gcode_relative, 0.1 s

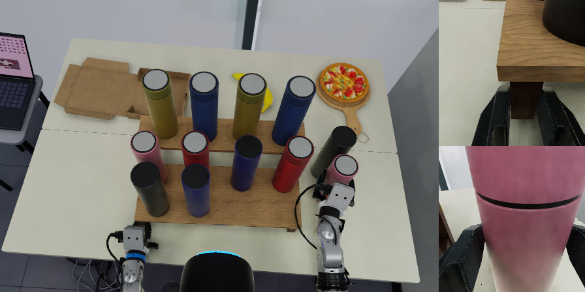R 362 -306 149, 94 -32 -9, -32 -95 0, 64. L 256 212 26, 96 0 -28, 0 -100 0, 20. Camera -10 11 1029, 45 0 -89, 4 -100 2

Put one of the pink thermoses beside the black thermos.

T1 G91 G1 X0.1 Y0.3 Z0.3 A0.0 B0.0 C0.0 S22.7
T2 G91 G1 X0.0 Y0.0 Z0.0 A0.0 B0.0 C0.0 S0.0
